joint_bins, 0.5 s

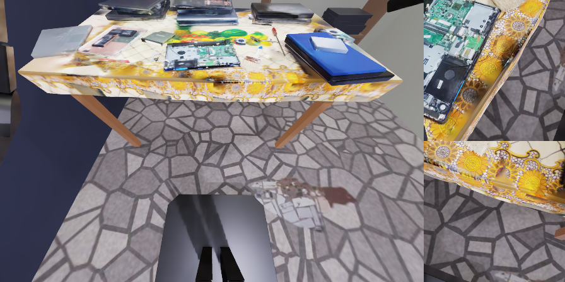R joints -87 68 50 -124 -88 -34 89, 498 -288 250, 60 23 -77, 35 -94 0, 99. L joints 72 -44 -32 85 93 -24 -88, 616 219 246, 37 -66 -65, -87 -49 1, 99. Torso joints 160. Base. Camera 219 27 295, 50 0 -87, 1 -100 0

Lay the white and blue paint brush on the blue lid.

128 128 128 128 128 128 128 252 128 128 128 128 128 128 128 252 128 142 141 127
